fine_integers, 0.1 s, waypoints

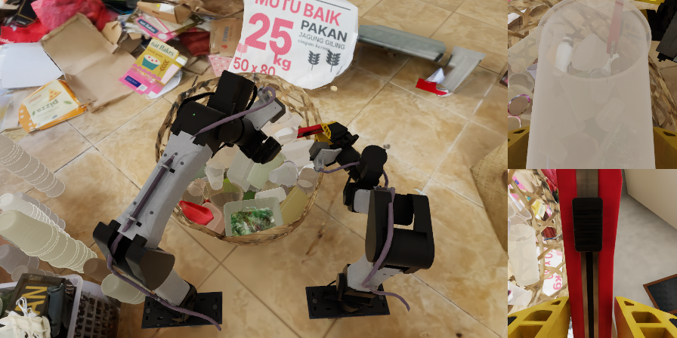R 408 -186 419, 85 52 8, 11 -32 94, 29. L 322 -11 511, 45 -46 -77, -79 -60 -10, 76. Camera -144 14 1089, 54 -1 -84, -5 -100 -3
40850,-18601,41922,11641,14324,18863,2935,32240,-1144,51126,24540,-12670,9534,7636

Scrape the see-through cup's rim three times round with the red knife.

40817,-18761,42056,11614,14257,18861,2620,32140,-1187,51053,24537,-12610,9474,7372
